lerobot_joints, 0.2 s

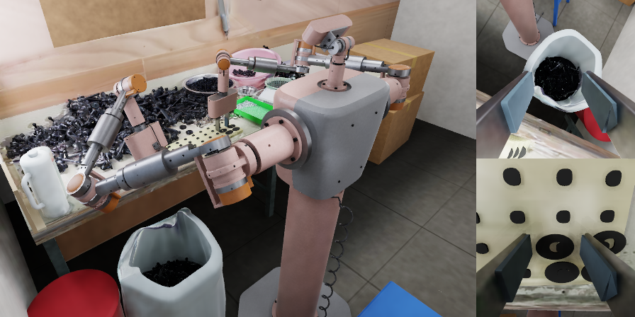R joints -6 101 17 -47 69 97 50, 540 -18 36, 10 -1 -100, 9 -100 2, 45. L joints -145 -50 136 -111 -99 122 80, 337 384 87, -42 -11 -90, -47 87 12, 46. Camera -487 752 740, 63 -53 -56, -64 -77 0
{"right_j1.pos": -5.7, "right_j2.pos": 101.1, "right_j3.pos": 16.6, "right_j4.pos": -47.1, "right_j5.pos": 68.5, "right_j6.pos": 96.7, "right_j7.pos": 50.1, "right_grip.pos": 58, "left_j1.pos": -144.9, "left_j2.pos": -50.2, "left_j3.pos": 135.5, "left_j4.pos": -110.7, "left_j5.pos": -99.4, "left_j6.pos": 122.5, "left_j7.pos": 79.8, "left_grip.pos": 59}

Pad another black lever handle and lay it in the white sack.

{"right_j1.pos": -5.7, "right_j2.pos": 101.1, "right_j3.pos": 16.6, "right_j4.pos": -47.1, "right_j5.pos": 68.5, "right_j6.pos": 96.7, "right_j7.pos": 50.1, "right_grip.pos": 59, "left_j1.pos": -145.1, "left_j2.pos": -52.6, "left_j3.pos": 136.2, "left_j4.pos": -110.1, "left_j5.pos": -92.7, "left_j6.pos": 122.3, "left_j7.pos": 75.4, "left_grip.pos": 59}
